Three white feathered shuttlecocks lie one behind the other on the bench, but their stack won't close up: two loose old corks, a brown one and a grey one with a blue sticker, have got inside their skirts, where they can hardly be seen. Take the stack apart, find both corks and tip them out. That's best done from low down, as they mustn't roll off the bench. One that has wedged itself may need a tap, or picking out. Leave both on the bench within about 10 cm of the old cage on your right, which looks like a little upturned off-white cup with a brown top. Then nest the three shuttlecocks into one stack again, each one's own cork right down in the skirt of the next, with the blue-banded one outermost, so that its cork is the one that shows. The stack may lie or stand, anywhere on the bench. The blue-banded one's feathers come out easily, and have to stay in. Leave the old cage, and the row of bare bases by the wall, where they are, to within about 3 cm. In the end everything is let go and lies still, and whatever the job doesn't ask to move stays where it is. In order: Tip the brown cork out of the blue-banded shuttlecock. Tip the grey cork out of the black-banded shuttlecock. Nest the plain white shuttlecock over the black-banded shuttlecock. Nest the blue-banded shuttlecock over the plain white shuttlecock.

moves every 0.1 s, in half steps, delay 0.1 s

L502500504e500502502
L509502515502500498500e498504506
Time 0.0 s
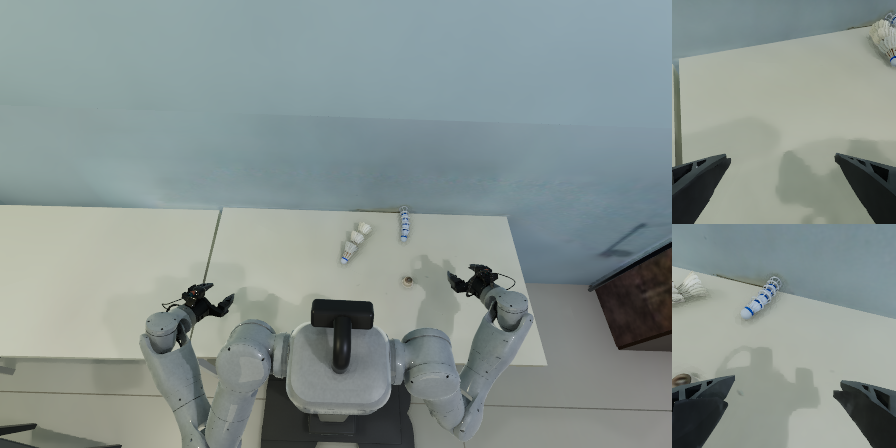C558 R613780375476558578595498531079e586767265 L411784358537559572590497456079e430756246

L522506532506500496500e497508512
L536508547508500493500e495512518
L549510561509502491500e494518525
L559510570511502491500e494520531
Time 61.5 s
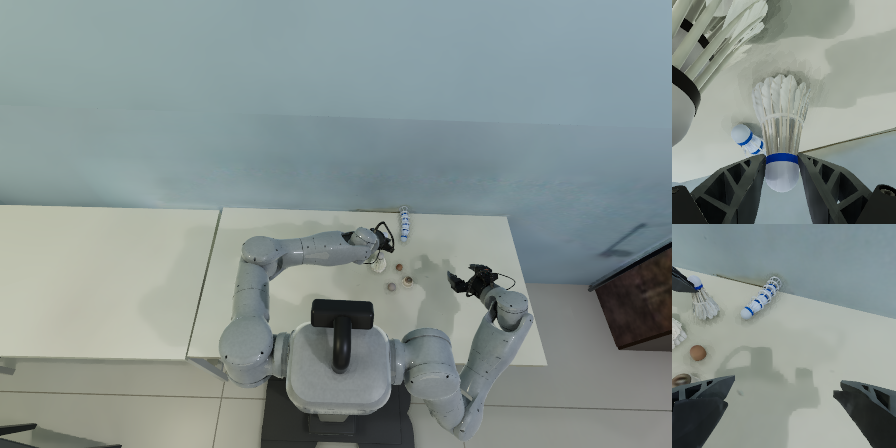C558 R613780375476558578595498531079e586767265 L553793417543572554422499562022e450728359

L498468502
L500468502
L500468502
L500480502
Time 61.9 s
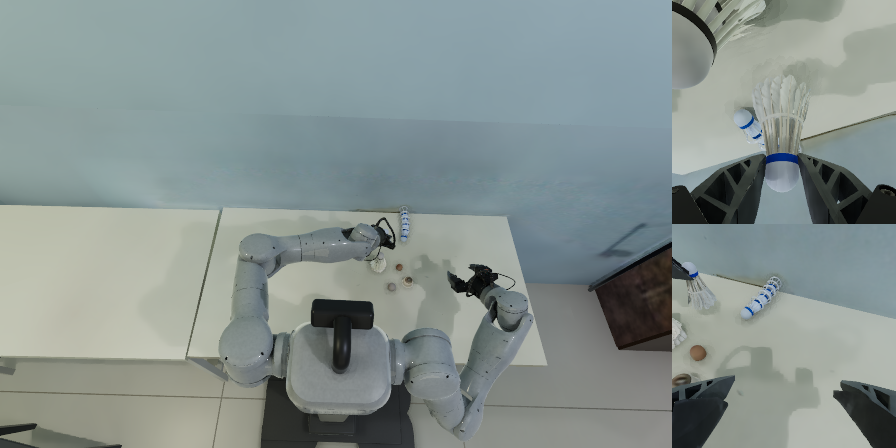C558 R613780375476558578595498531079e586767265 L553787417543572554422499562022e449726360

L498480500
L496476494
L498470494
L500470494
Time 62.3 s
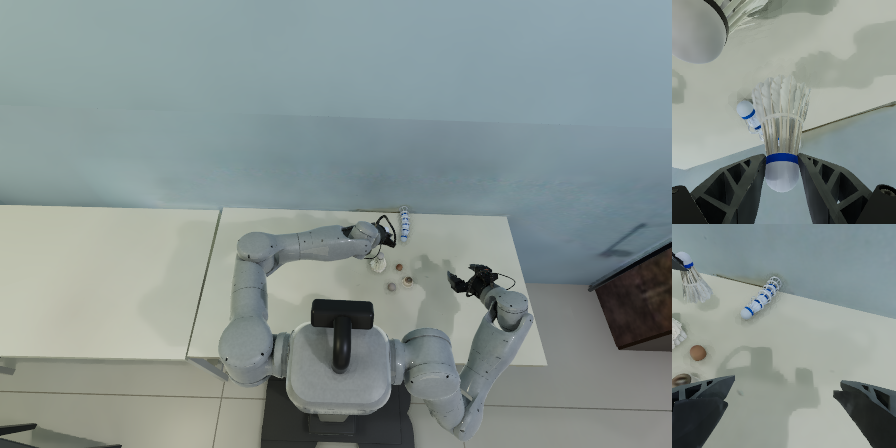C558 R613780375476558578595498531079e586767265 L553782416543572555422499562022e448724360

L498470494
L497468492
L497470492
L500472494
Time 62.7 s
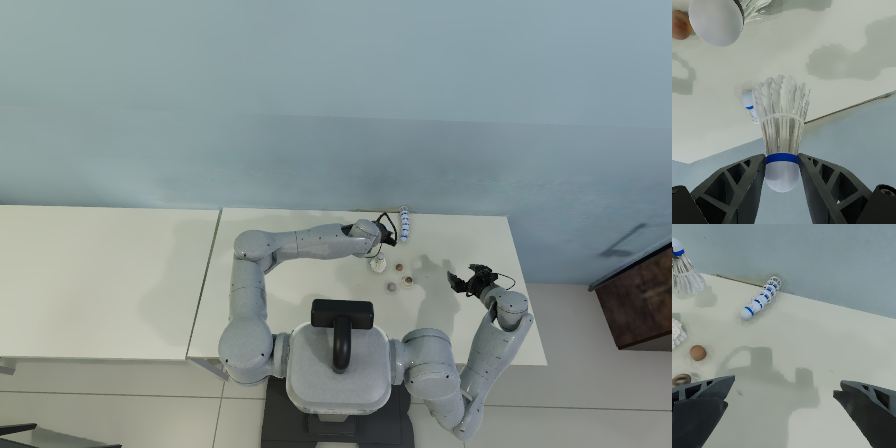C558 R613780375476558578595498531079e586767265 L552777414543572555422499562022e447722360

L497474490
L495476484
L495478480498500500490
L495478480
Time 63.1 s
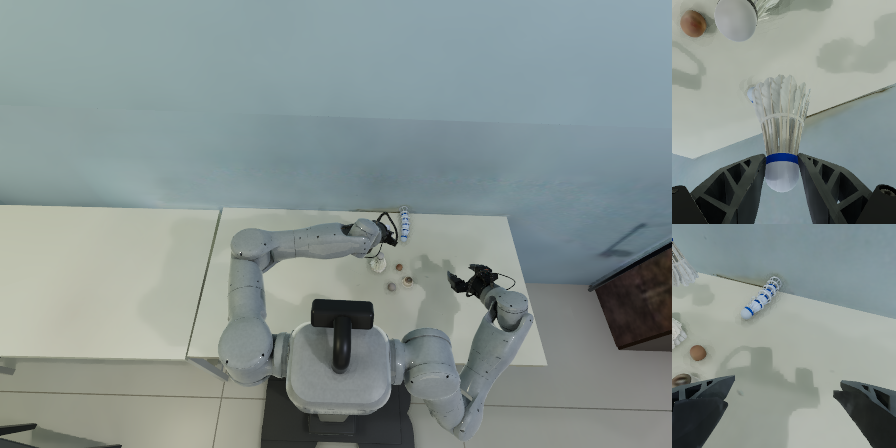C558 R613780375476558578595498531079e586767265 L552772411543572554422500562022e446720361

L497476482
L497478480500500502490
L495478480
L497478482498500500490
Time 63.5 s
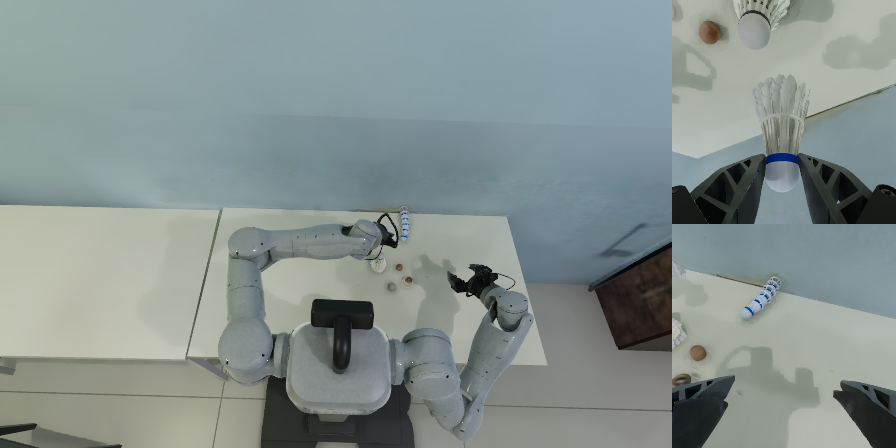C558 R613780375476558578595498531079e586767265 L551768407542573554422499562022e444719361

L495486482
L495490482
L495494482
L497494484
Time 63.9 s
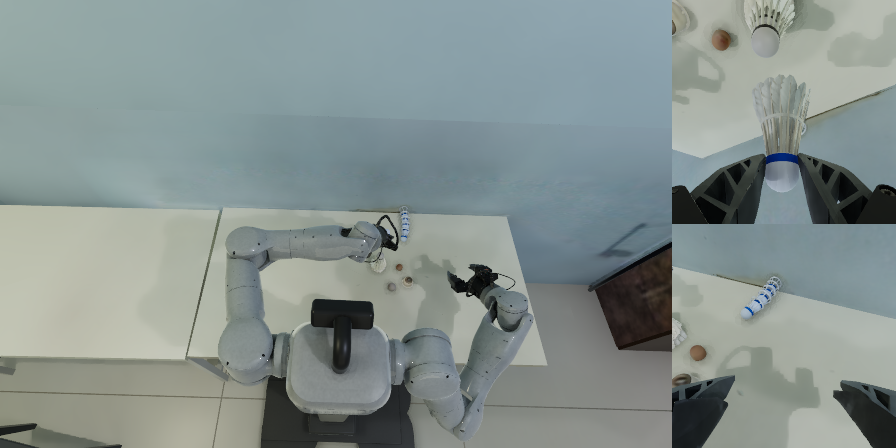C558 R613780375476558578595498531079e586767265 L550765403542574553422500562022e443718361

L497494486498500500490
L497494488
L497492490
L497494490
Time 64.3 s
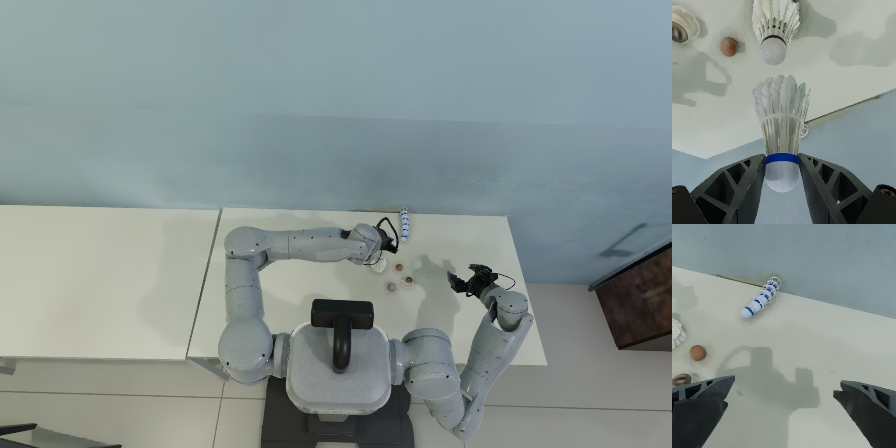C558 R613780375476558578595498531079e586767265 L549765400542574552422500562022e442718361

L497496492
L496496494
L497496492
L498496494500498502490
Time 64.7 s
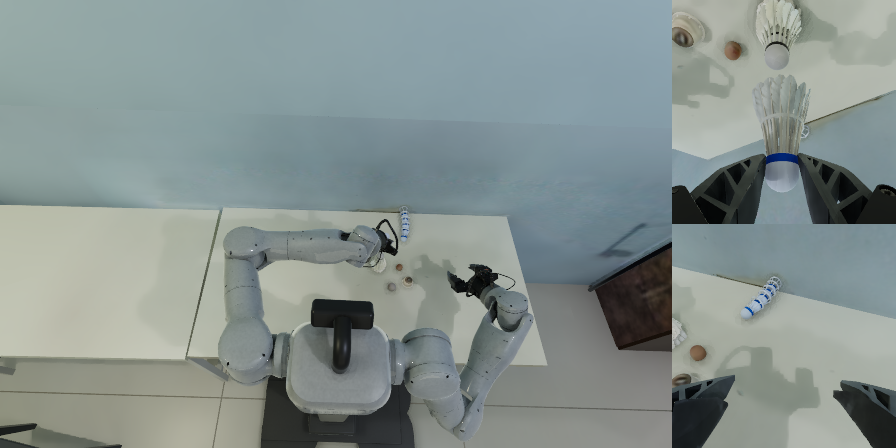C558 R613780375476558578595498531079e586767265 L549764398542574552422500562022e442718360

L498496494
L501496492
L501496492
L499496492
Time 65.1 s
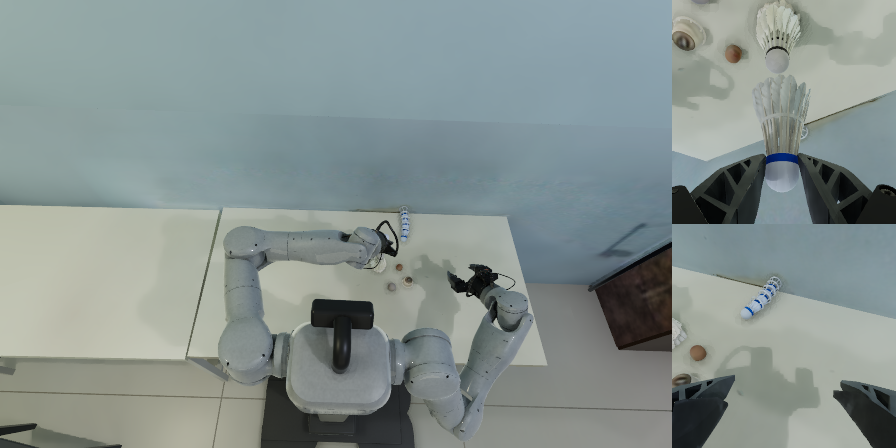C558 R613780375476558578595498531079e586767265 L548764397540575553421499562022e442717361

L499496492
L498496494498500500490
L498496494
L498496496
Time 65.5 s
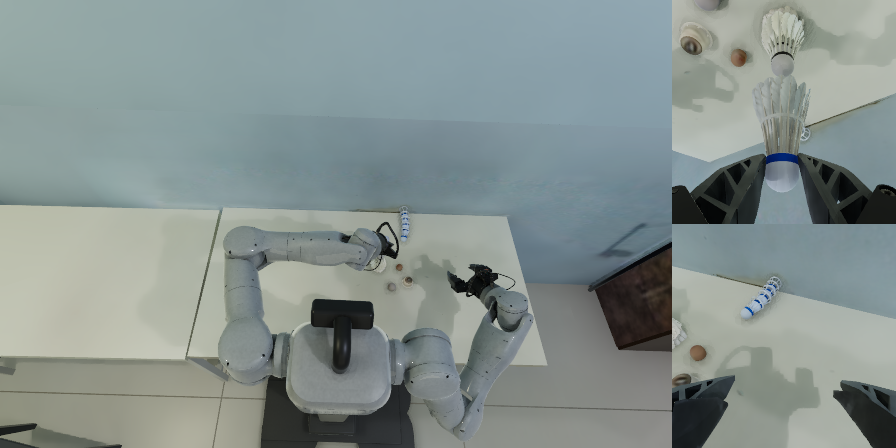C558 R613780375476558578595498531079e586767265 L548763395540575552422499562022e442717361

L498498496
hold
hold
hold
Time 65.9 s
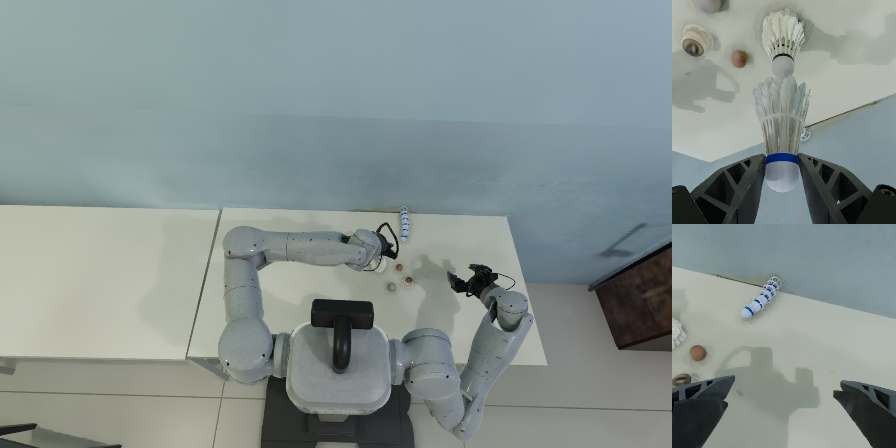C558 R613780375476558578595498531079e586767265 L548763394540575552422499562022e442717361

hold
L500510502
L500522500
L500532498
L498534500
L498532500
